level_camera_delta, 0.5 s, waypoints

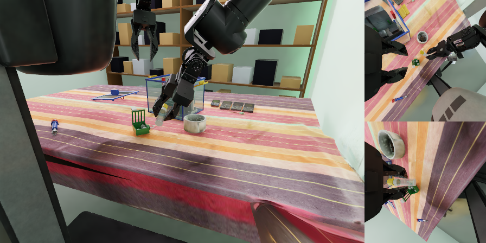R -76 237 630, -46 81 36, -88 -47 -8, 26. L -141 47 744, 2 94 -35, -94 -10 -32, 40. Camera 321, 0 38 93, 100 0 0

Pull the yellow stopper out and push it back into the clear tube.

R536542482479500474474 L500500500500500500501
